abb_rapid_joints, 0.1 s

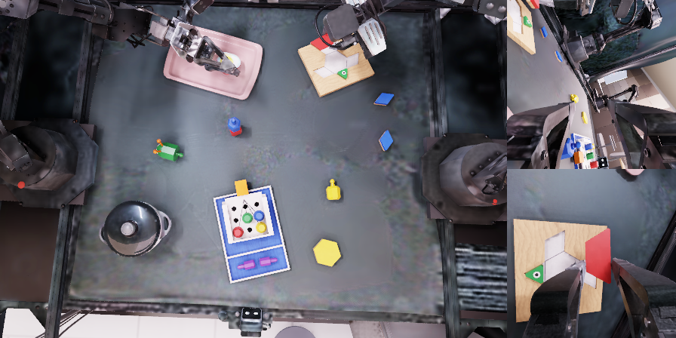R joints -51 6 24 31 42 -105, 288 -149 89, 5 47 -88, 82 49 31, 25. L joints 54 30 29 -100 83 78, 192 58 124, -42 -91 1, -30 15 94, 37. Camera -104 4 708, 15 1 -99, 4 -100 0
T_ROB_R: MoveAbsJ [-51.4,6.2,24.4,31.0,41.7,-105.4], vmax, fine, tool0;
T_ROB_R: g_MoveTo 25.0;
T_ROB_L: MoveAbsJ [54.2,30.0,28.6,-100.4,83.2,78.5], vmax, fine, tool0;
T_ROB_L: g_MoveTo 37.0;

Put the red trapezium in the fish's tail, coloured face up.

T_ROB_R: MoveAbsJ [-57.6,13.5,15.7,33.5,54.5,-104.4], vmax, fine, tool0;
T_ROB_R: g_MoveTo 14.6;
T_ROB_L: g_MoveTo 37.9;
